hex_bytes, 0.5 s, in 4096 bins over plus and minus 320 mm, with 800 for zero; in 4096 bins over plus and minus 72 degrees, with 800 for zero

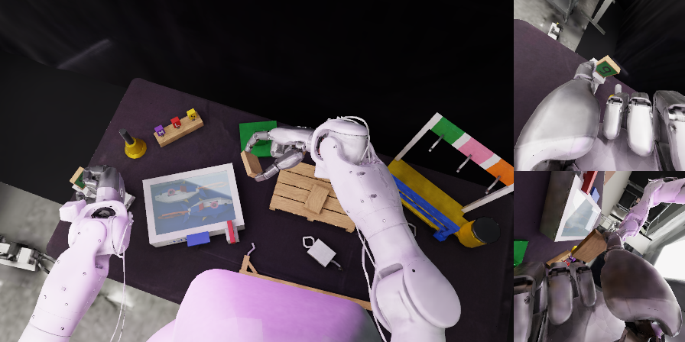R 3 853 317, -65 62 -44, 28 -34 -90, 69, tips -61 -55 199, -59 -139 199, -27 -77 97, -7 -80 91, 11 -88 81. L -419 902 295, -84 35 43, 46 1 89, 61, tips -56 60 196, -55 131 197, -27 77 97, -6 80 92, 12 87 83. Camera 1032, 0 94 34, 100 0 0

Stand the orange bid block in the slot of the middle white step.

800800800800800800BB88008008008008008008008008008008008008008008008018AE77C76787C841569800800800800800800800800800800800800800800800
